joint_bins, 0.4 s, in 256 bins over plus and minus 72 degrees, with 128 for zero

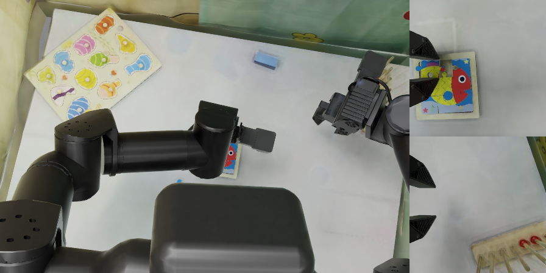R joints -19 -36 31 -83 -115 49 -71, 365 -251 122, 0 0 -100, -34 -94 0, 41. L joints -39 12 -90 -79 -12 63 -43, 300 16 33, 1 1 -100, -99 11 -1, 27. Camera 107 19 1331, 15 2 -99, 13 -99 0

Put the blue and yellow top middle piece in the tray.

128 128 128 128 128 128 128 103 131 123 132 137 129 126 131 32
